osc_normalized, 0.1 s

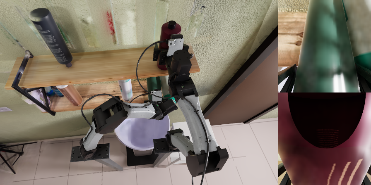R 349 -205 419, 100 2 -1, 2 -100 0, 98. L 262 -167 46, 76 -6 -65, -2 -100 6, 96. Camera -159 -43 884, 51 -3 -86, -9 -100 -2

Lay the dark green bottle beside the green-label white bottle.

[0.000, 0.001, -0.002, 0.000, 0.000, 0.000, -1.00, -0.011, 0.001, -0.012, -0.001, 0.021, -0.010, -1.00]
